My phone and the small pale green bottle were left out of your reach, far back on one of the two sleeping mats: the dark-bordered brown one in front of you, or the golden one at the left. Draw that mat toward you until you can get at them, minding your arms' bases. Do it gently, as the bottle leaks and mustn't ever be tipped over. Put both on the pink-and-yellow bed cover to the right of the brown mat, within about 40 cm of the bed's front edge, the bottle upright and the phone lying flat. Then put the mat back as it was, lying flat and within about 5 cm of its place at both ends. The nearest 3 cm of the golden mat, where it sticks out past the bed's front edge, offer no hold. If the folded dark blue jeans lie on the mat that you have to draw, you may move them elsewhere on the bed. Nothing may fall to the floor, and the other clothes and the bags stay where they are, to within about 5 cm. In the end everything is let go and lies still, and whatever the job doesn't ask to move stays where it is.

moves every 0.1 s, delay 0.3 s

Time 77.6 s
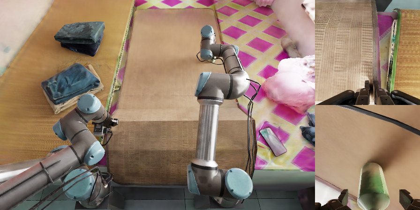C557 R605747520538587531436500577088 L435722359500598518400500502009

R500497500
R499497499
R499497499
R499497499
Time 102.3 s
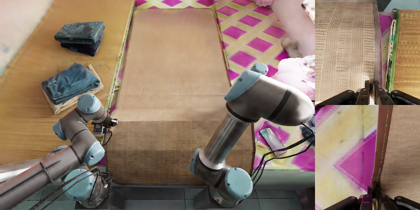C557 R629754414501600500400501502009 L434722359499598518400499502009

R503497504 L502495504
R504493508 L503492508
R505490511 L503489511
R504488515 L503487514
R504486517 L502486516
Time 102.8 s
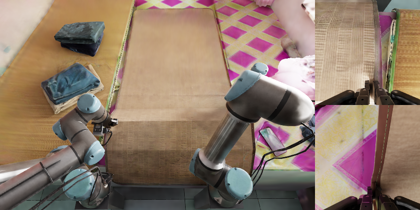C557 R629754414500600500400500502009 L434722359499598518400499502009

R503488516 L501489515
R502490514 L500491513
R502493512 L500493511
R501495510 L500495508
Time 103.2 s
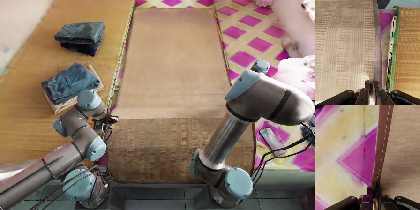C557 R630752417500600500400500502009 L435719362500598518400500502009

R501496509 L500496507
R501497508 L500497506
R501497507 L500497505
R501498506 L500497504
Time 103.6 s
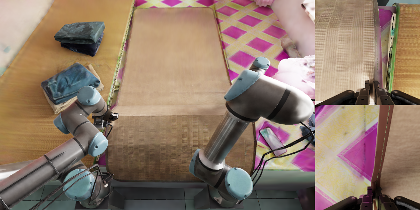C557 R630749420500600500400500502009 L435717365500598518400500502009

R501498505 L500498504
R502499505 L500498504
R502499505 L500499504
R502499505 L500499504
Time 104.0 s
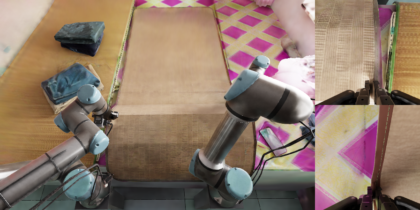C557 R630748421500600500400500502009 L435716366500598518400500502009

R501499505 L500499504
R501499505 L500499504
R501499505 L500499504
R501499506 L500499505
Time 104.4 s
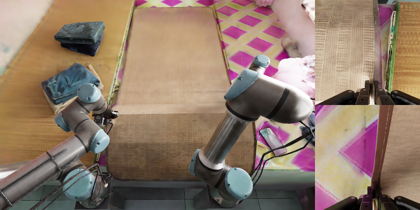C557 R630748422500600500400500502009 L435716367500598518400500502009

R501499506 L500498505
R501499506 L500498505
R501499504 L500499503
R501500503 L500499502
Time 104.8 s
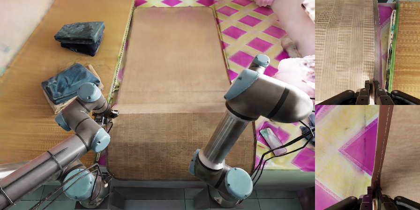C557 R630748423500600500400500502009 L435716368500598518400500502009

R501500502
R501500502
hold
hold
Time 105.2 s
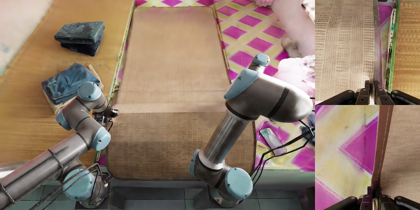C557 R630748424500600500400500502009 L435716369500598518400500502009

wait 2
R501500505 L500500504
R501500509 L500501508
R501500513 L500501511
R501500512 L500501510
R501500514 L500502511
R501500514 L500503511
R501500516 L501503512
R501500515 L501503512
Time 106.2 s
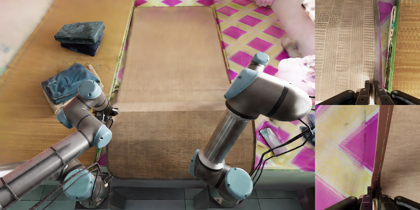C557 R631748426500600500400500502009 L435716371500598518400500502009

R501501515 L501503512
R501501516 L501504512
R501501516 L501504512
R501501516 L501505512
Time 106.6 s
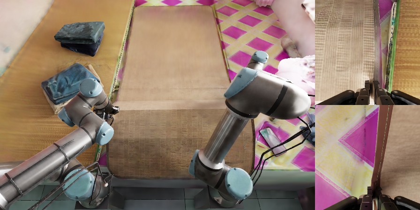C557 R631748430500600500400500502009 L435716374500598518400500502009

R501501516 L501505512
R501501517 L501505512
R501501517 L501506512
R501501516 L501505512
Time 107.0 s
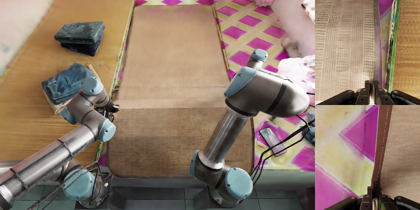C557 R631748433500600500400500502009 L435717377500598518400500502009

R501501516 L501506512
R501501517 L501506512
R501501517 L501506512
R501501516 L501506511
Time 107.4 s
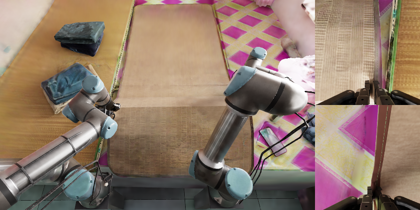C557 R631748437500600500400500502009 L435719380500598518400500502009

R501501516 L501506511
R501501516 L501507511
R501501516 L501507511
R501501514 L501506509
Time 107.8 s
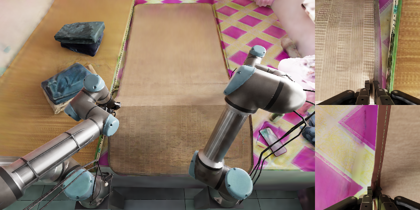C557 R631748440500600500400500502009 L436720382500598518400500502009

R501501514 L501506510
R501502515 L501507510
R501502516 L501508511
R501502513 L500506508
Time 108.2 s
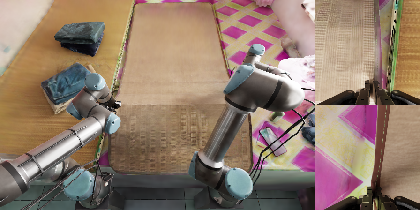C557 R631748444500600500400500502009 L436722385500598518400500502009

R501502513 L500507509
R501503513 L500508509
R501503515 L501509509
R501504516 L501511510
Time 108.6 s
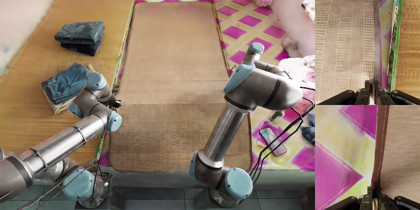C557 R631749447500600500400500502009 L436723387500598518400500502009

R501504516 L501512510
R501504516 L501513510
R501505516 L501513510
R501505516 L501513510
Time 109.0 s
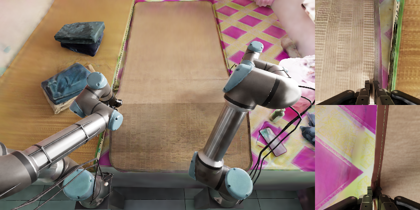C557 R631749450500600500400500502009 L436725390500598518400500502009

R501505516 L501513509
R501504512 L501511507
R501504512 L500511507
R501505512 L500511507
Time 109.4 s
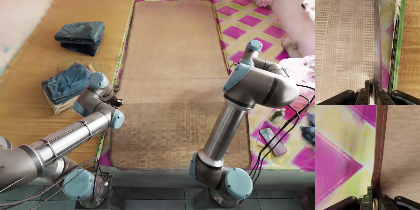C557 R631750454500600500400500502009 L436728392500598518400500502009

R501505513 L500513508
R501505511 L500511506
R501505511 L500512506
R501505511 L500512507
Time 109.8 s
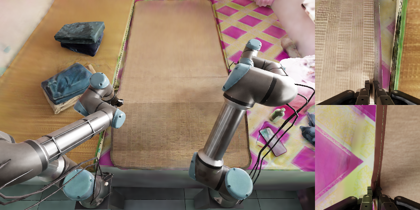C557 R632751457500600500400500502009 L436731394500598518400500502009

R501505512 L501513507
R501505511 L500511506
R501505511 L501512506
R501505512 L500512507
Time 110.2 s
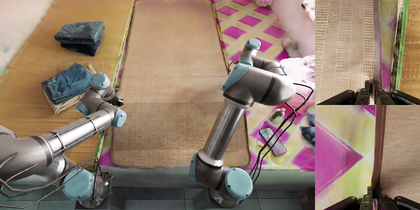C557 R632752459500600500400500502009 L436733396500598518400500502009

R501505513 L500513507
R501504511 L500511507
R501504511 L500512507
R502505512 L500512507
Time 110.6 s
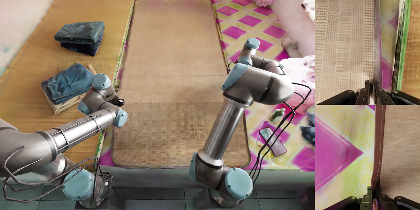C557 R632753461500600500400500502009 L436736397500598518400500502009

R502505513 L501513508
R502504511 L501511507
R501504511 L500511507
R501504512 L500512507
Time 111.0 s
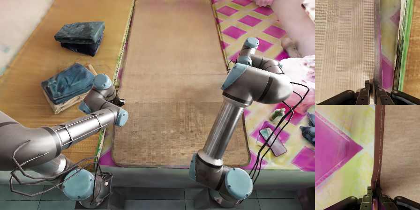C557 R632754464500600500400500502009 L437738399500598518400500502009

R501505512 L500512508
R501504511 L500510507
R501504511 L500511507
R501504512 L500511508
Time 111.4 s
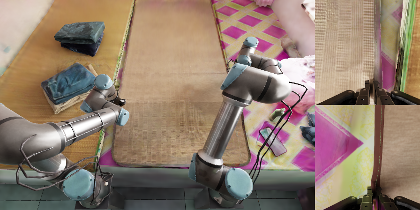C557 R632755466500600500400500502009 L437741401500598518400500502009

R501504513 L500512509
R501503511 L500510507
R501503511 L500510508
R502503512 L500510508
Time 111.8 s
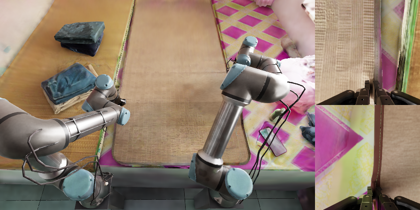C557 R632756469500600500400500502009 L437744403500598518400500502009

R502504513 L500511509
R501503511 L500509507
R501503511 L500510507
R501503512 L500511507
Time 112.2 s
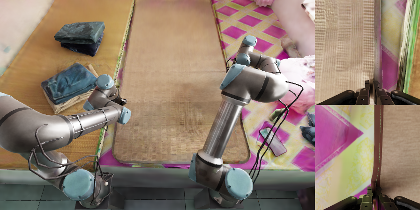C557 R632756472500600500400500502009 L437746405500598518400500502009

R501503513 L500512508
R501503511 L500510506
R500503512 L500510507
R500503512 L500511507
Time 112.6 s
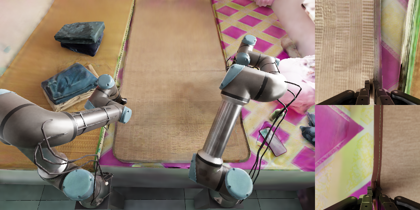C557 R633757474500600499400500502009 L437748408500598518400500502009

R500503513 L500512509
R500502512 L500510507
R500502512 L500510507
R499503513 L500510507
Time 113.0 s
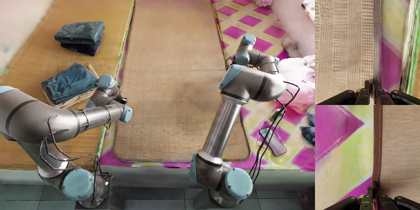C557 R633758476500600499400500502009 L437750409500598518400500502009

R499503513 L500511508
R499503511 L500510506
R499502511 L500509506
R500500500 L500500500
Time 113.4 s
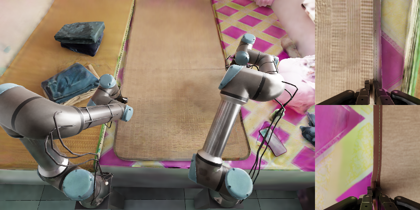C557 R633758478500600499400500502009 L437752412500598518400500502009

R500500500 L500500500
hold
hold
hold
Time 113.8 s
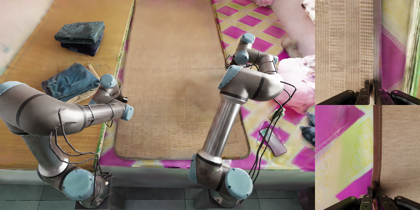C557 R633759480500600499400500502009 L437754414500598518400500502009

hold
hold
hold
R501501501 L501502501
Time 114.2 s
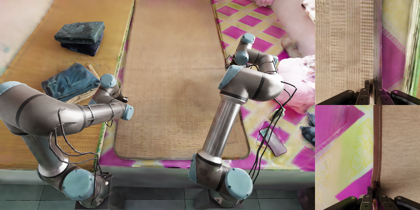C557 R633759480500600500400500502009 L437754413500598518400500502009

R501501503 L501505502
R502502503 L501506503
R502502504 L501508504
R502503505 L502508504
R502503505 L501507504
R502503504 L502507504
R501503504 L501506504
R501502504 L501505504
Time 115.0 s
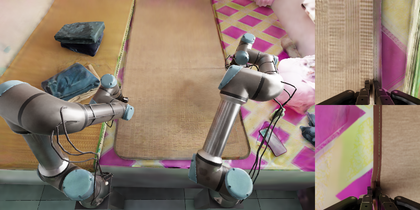C557 R634759480500600500400500502009 L438755414500598517400500502009

R501502503 L501505504
R501502503 L501505504
R501502503 L501505504
R501502503 L501504503
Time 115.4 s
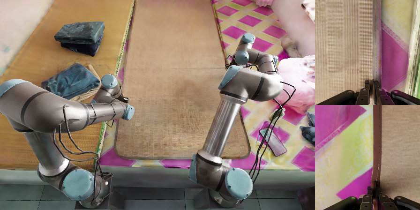C557 R634760481500600500400500502009 L438757415500598517400500502009

R501502503 L501504503
R501503503 L501504503
R501502502 L501504503
R501502502 L501504503
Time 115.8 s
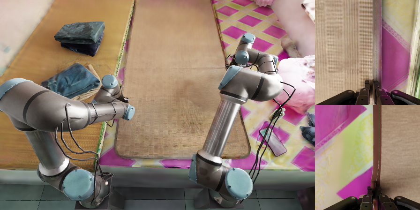C557 R634760482500600500400500502009 L438758415500598517400500502009

R501502502 L500504503
R501502503 L500504503
R501502503 L500504504
R501502502 L500503503
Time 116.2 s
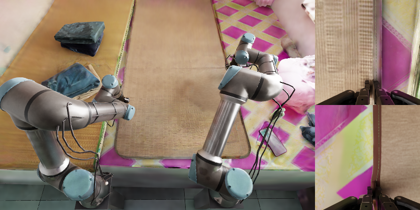C557 R634760482500600500400500502009 L438759415500598517400500502009

R500501502 L500502503
R500501501 L500502502
hold
hold
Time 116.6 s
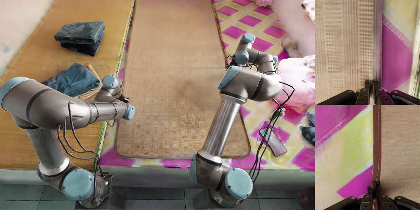C557 R635760483500600500400500502009 L438759416500598517400500502009

R500500500499500500521 L500500501501500500521
R500500500499500500521 L500500501501500500521
R500500500499500500521 L500499501501500500521
R500500500499500500521 L500500500500500500521
R500501500500500500516 L500500500500500500519
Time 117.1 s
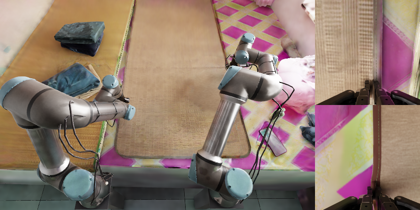C557 R635761483500600500400500502009 L438760416500598518400500502009

hold
R499493500 L500493499
R500486500 L500487499
R499471497500500500509 L500472498500500500508
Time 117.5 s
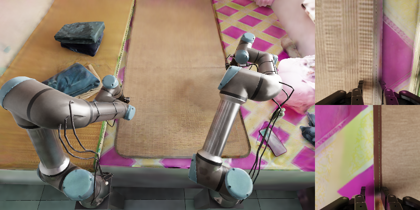C557 R635761483500600499400500502030 L438760417500598518400500502030

R500457496500500500509 L500458499500500500508
R500442491500500500531 L501444497500500500530
R500431486500500500531 L501433496500500500530
R501428482501500500540 L501429495500500500540
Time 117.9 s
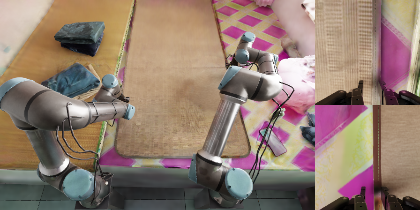C557 R635758483500600499400500502030 L438757416500598518400500502030

R501428480501500500540 L501428494500500500540
R501439482501500500539 L500440495500500500540
R500451485500500500527 L500451495501500500529
R500465489500500500518 L500465497501500500522
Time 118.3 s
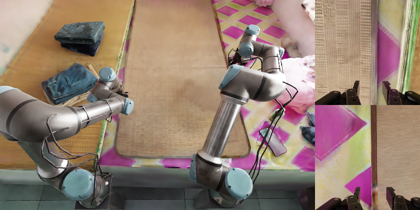C557 R634743480500600499400500502055 L438743415500598518400500502051

R500476493500500500510 L501476498501500500512
R501484496 L501485499500500499507
R501490498 L501491500
R502494499 L501494500
